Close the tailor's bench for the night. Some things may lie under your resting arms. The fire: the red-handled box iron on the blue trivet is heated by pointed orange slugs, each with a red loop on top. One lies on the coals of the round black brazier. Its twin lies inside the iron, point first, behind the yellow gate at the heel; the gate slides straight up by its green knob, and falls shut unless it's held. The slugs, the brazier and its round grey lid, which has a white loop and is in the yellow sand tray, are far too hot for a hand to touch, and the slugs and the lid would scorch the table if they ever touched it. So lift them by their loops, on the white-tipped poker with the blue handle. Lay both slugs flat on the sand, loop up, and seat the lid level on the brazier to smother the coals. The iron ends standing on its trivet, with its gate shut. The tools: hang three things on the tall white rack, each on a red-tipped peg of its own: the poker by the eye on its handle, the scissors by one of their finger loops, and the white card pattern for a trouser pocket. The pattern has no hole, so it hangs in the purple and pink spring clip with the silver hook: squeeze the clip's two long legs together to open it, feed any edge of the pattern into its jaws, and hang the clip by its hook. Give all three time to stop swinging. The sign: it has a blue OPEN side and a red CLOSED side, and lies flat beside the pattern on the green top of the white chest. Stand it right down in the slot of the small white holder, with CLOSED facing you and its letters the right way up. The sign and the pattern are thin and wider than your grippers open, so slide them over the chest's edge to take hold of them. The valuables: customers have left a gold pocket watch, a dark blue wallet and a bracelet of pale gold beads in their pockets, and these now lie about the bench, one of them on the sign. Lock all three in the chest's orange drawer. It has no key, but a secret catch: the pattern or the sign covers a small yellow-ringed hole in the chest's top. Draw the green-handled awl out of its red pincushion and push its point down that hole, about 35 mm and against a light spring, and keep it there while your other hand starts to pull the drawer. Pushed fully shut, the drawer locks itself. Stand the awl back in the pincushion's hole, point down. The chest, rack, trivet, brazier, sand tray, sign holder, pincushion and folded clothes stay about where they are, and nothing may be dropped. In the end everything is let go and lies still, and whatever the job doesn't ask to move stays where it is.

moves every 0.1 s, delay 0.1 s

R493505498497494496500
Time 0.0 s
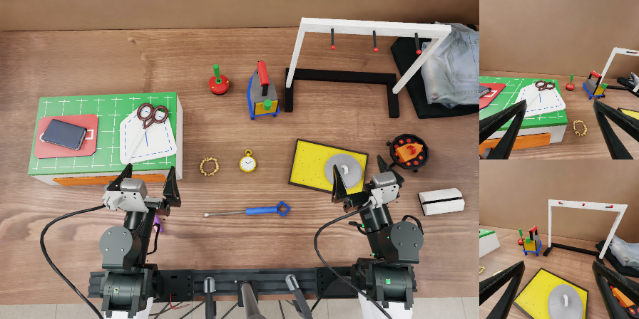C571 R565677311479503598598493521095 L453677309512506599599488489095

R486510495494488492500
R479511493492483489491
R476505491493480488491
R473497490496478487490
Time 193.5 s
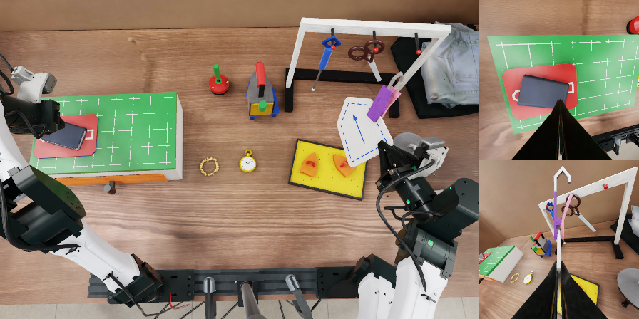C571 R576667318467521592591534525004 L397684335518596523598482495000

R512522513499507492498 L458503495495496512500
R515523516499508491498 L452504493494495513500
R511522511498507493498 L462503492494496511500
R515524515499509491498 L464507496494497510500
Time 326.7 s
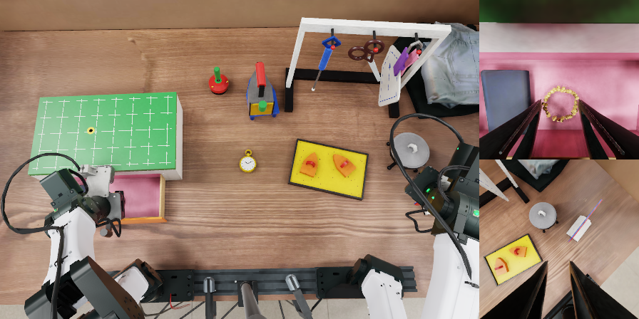C571 R602676295533587537574500433030 L419719297499594535600500503057

hold
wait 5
L499499502
L499490502
L499482501
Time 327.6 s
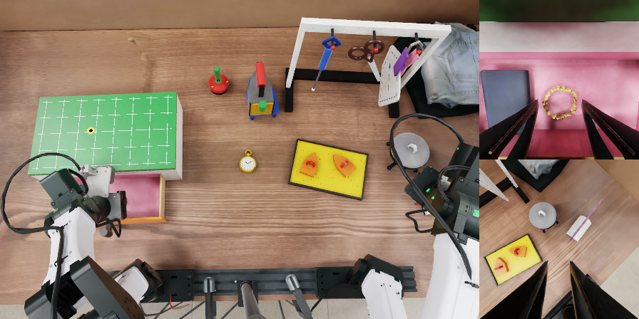C571 R602676295533587537574500433030 L419719297499594534600500503062

L498467502
L498457503
L510459501503501502500
L523465498503501502500
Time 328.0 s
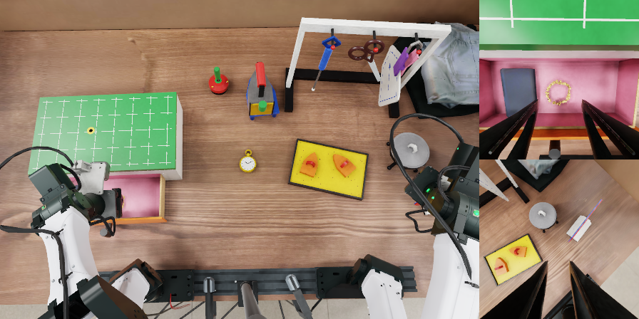C571 R602676295533587537574500433030 L420708296500594533600499503062

L536482496501501501500
L537494498501499501500
L538503496499497500500
L528511491496495499500
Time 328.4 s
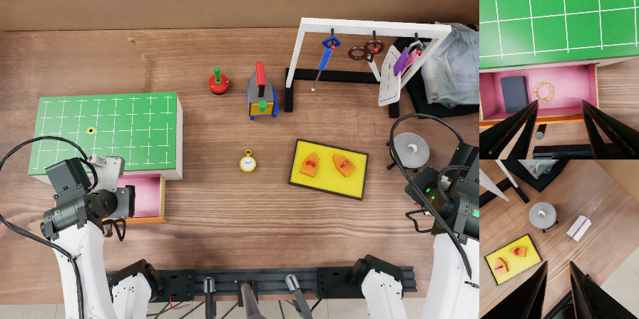C571 R602676295533587537574500433030 L432699298501592539600502494062

L528515490494494498506
L531516493494494499506
L537515494495494499500
L526514494495492500500
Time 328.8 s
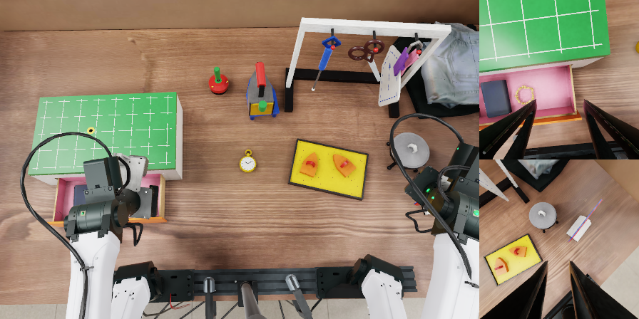C571 R602676295533587537574500433030 L445699298504592538599500490067

L523514498496491501500
L526514502497492502500
L532513505497493502500
L521512504497492502500
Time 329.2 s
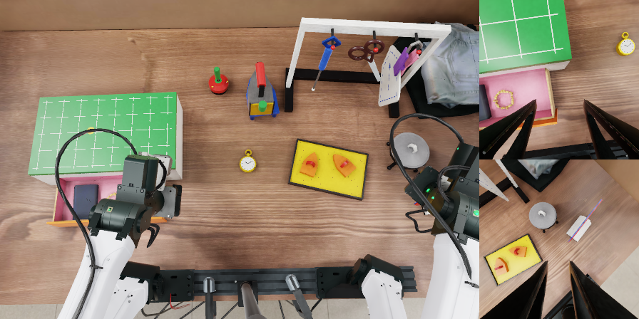C571 R602676295533587537574500433030 L458700298506592538599498488067

L521508509499492502505
L526503515501493502505
L533502519501495502500
L524502515501494502500
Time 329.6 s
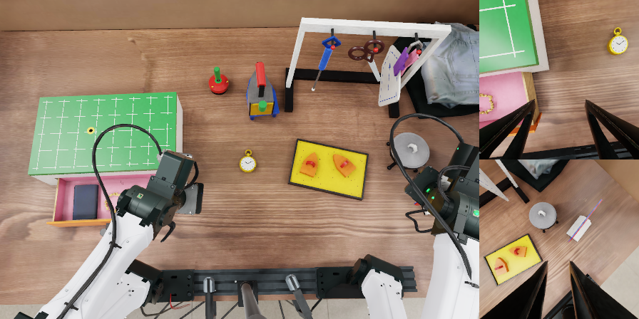C571 R602676295533587537574500433030 L468703300506594534599499487071

L523502517502494502500
L527502520502495502500
L533502523502496502500
L524503518502496502500
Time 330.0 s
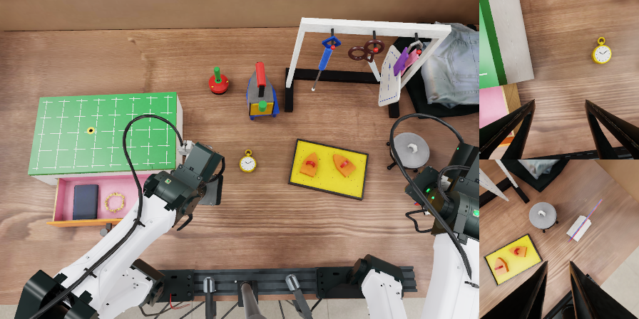C571 R602676295533587537574500433030 L479704305505594533599499487071

L524503518502496502500
L527503521502497502500
L533504525502498502500
L524504520502497502500
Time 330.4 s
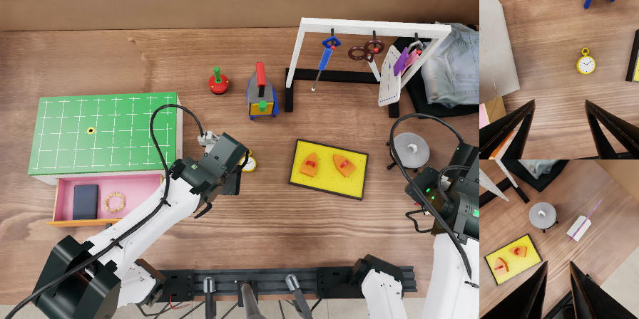C571 R602676295533587537574500433030 L489704311506594533599499487071

L523504521502497502500
L524504522502498502500
L526505523502498502500
L522506519501498502500
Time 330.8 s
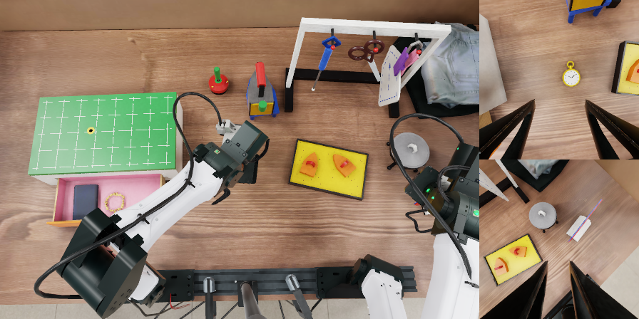C571 R602676295533587537574500433030 L499704318507594534599498486071

L514505514501498503500
L508511510501498503500
L504516507501498503500
L503519506501498503500
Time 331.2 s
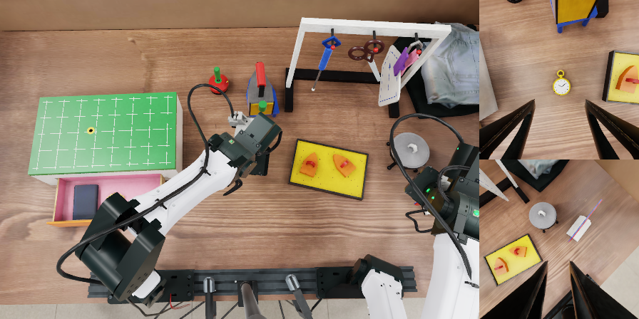C571 R602676295533587537574500433030 L505704322508594534599497485071

L502518505501498503500
L501517504501498504500
L501517504500498504500
L501517504500498504500
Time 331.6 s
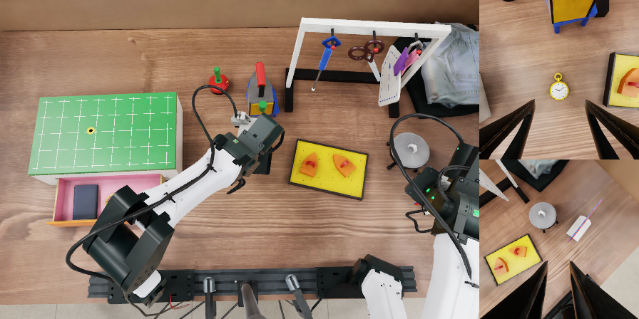C571 R602676295533587537574500433030 L506707323508594534599497485071

L502515505501498503500
L502511505502497502500
L500509504502497502500
L499508503501498503500
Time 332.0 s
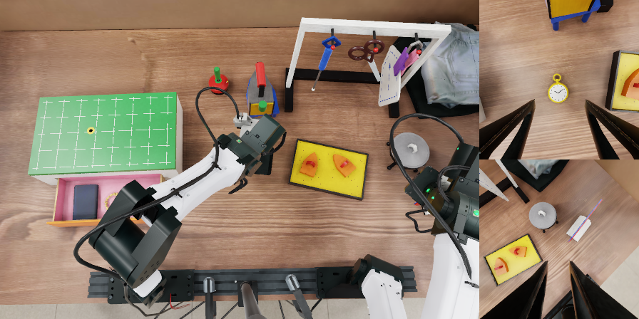C571 R602676295533587537574500433030 L507710324507594534599498485071

L498508502501498503500
L498508502501498503500
L498508502501498503500
L498507502501498503500
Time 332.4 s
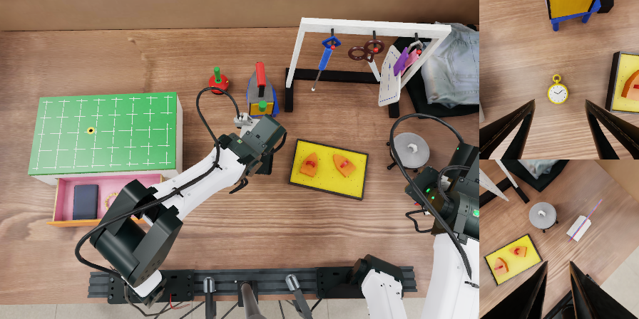C571 R602676295533587537574500433030 L507711324507594534599498486071

L498504501
hold
hold
hold
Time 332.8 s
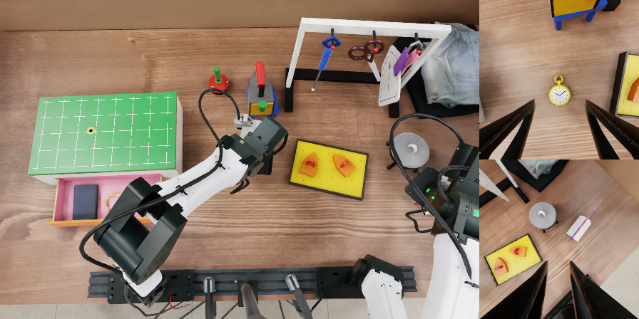C571 R602676295533587537574500433030 L507712325504593535599501487071

hold
hold
L500510499
L500518499
L497523496
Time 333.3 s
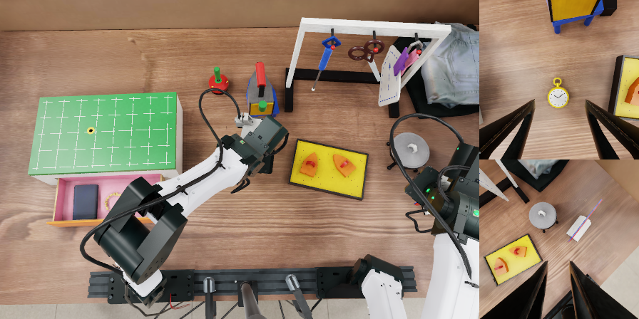C571 R602676295533587537574500433030 L508712326506592538599499487071

L493527491496500503500
L493525491496500502500
L493522492497500502500
L493519491497501502500
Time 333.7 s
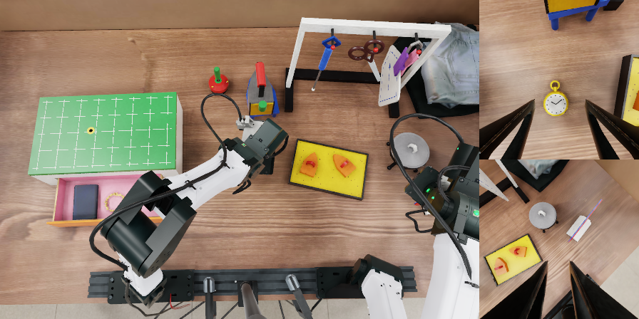C571 R602676295533587537574500433030 L509717327506592538599499487071

L493517491496501502500
L493516492496501502495
L494517492497501502495
L494518492497501502500
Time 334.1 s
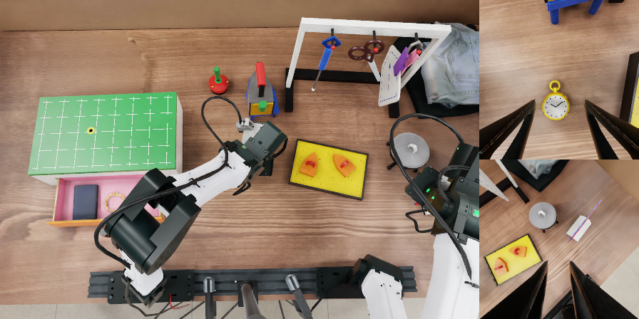C571 R602676295533587537574500433030 L509720326506592538599499487068

L493516491496500502500
L493513491496500502500
L493510491497501502500
L493509492497501502500
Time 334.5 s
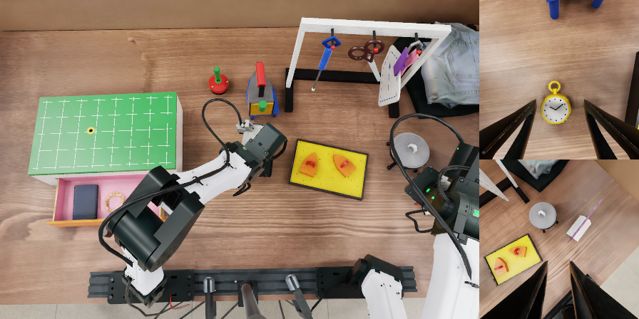C571 R602676295533587537574500433030 L509722326506593537599499487067

L493509492497501502500
L494508492497501502500
L495506494
L497504496
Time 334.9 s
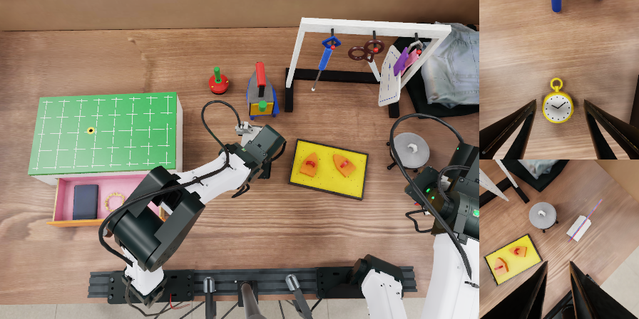C571 R602676295533587537574500433030 L507723325505593536599500487067

L498503497
L499502498
hold
hold
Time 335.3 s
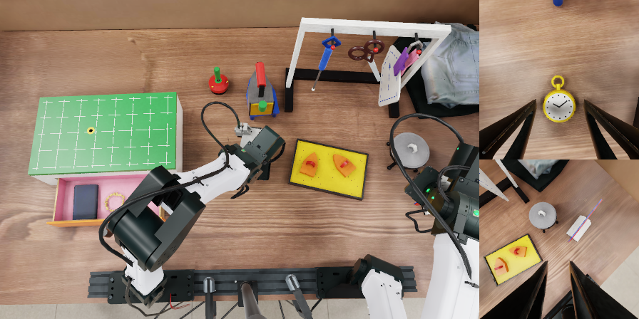C571 R602676295533587537574500433030 L507724324504593535599500487067

hold
L499500500500500500462
L500500500500500500462
L500500500500500500483
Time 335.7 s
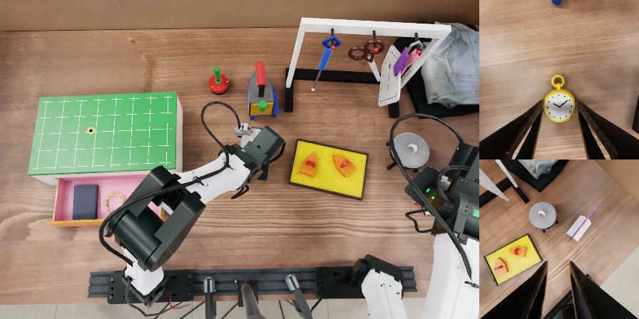C571 R602676295533587537574500433030 L507724324504594535599500487046

L500500500500499500485
L500500500500499500485
L500500500500499500485
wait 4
L502490504502500498490
L505481507503500497490
L499470501503499497490
L493459497504499496490
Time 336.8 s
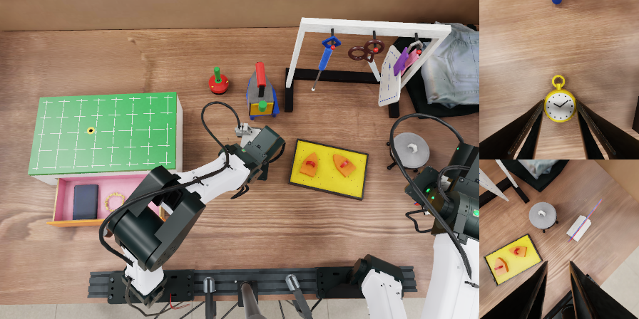C571 R602676295533587537574500433030 L506724324503594534599501487045

L486459491506498495490
L480466484506498495490
L472478476503498497490
L479485484503498498490
